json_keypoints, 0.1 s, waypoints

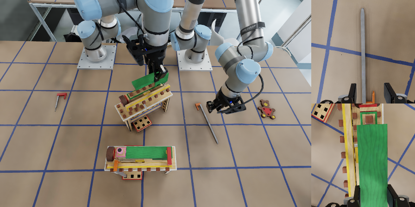R 461 44 333, 1 -1 -100, -86 -51 0, 40. L 519 368 136, 0 0 -100, 23 -97 0, 44. Camera 869 24 809, -50 5 -87, 2 100 4
{"right": {"points": [459.6, 45.6, 452.9, 486.4, 59.7, 332.9, 435.2, 29.0, 332.8]}, "left": {"points": [518.9, 368.3, 256.3, 526.4, 337.3, 136.4, 512.1, 399.2, 136.3]}}

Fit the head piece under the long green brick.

{"right": {"points": [459.5, 44.2, 453.5, 469.3, 49.5, 333.5, 451.8, 39.2, 333.4]}, "left": {"points": [518.6, 374.1, 226.3, 526.1, 342.9, 106.4, 511.3, 405.0, 106.3]}}
